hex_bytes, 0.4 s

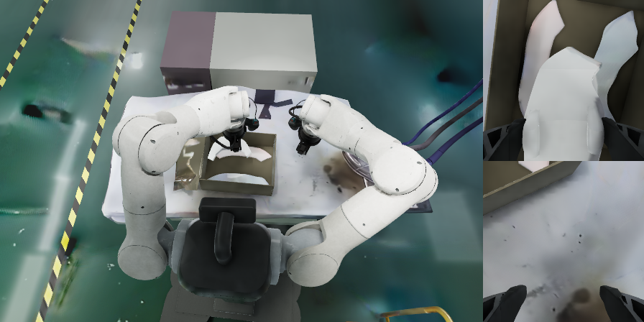R 242 949 553, 3 99 14, 51 -13 85, 59. L -24 931 562, 3 99 10, 10 9 -99, 54. Camera 1150, 0 89 46, 100 0 0

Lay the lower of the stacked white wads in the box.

80080080080080080048C87982996F7B07DB8AF8AF
